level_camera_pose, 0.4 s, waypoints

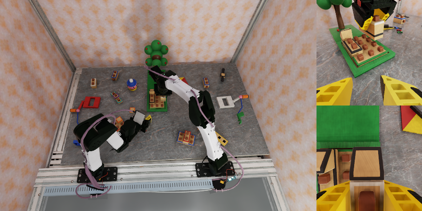R 32 880 626, 3 94 35, 100 -3 1, 31. L -69 892 475, 49 25 84, 86 0 -51, 36. Camera 956, 0 85 52, 100 0 0
R508720407503594535600497501031 L483723369549525584586500449036

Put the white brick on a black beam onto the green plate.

R506720407499594535600500502000 L483723369549525584586500450037
